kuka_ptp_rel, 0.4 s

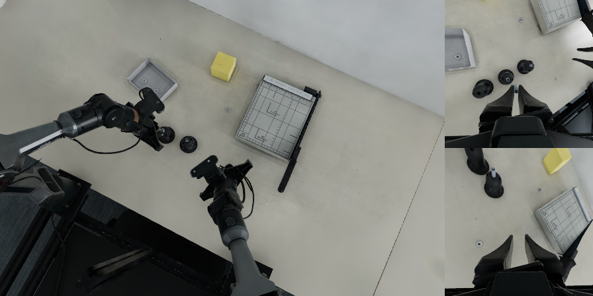R joints 44 84 -37 -29 20 5, 254 -107 92, 46 19 -87, 81 -49 32, 21. L joints -27 89 -51 -19 42 12, 266 113 120, 16 -32 -94, -45 -87 22, 6. Camera 130 -156 1101, 17 8 -98, 43 -90 0

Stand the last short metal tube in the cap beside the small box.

R: PTP_REL {A1 3.32, A2 4.97, A3 -4.58, A4 11.64, A5 8.57, A6 -8.25}
R: GRIP(22.1)
L: PTP_REL {A1 2.02, A2 -6.62, A3 8.57, A4 13.44, A5 -5.53, A6 -10.38}
L: GRIP(0.0)
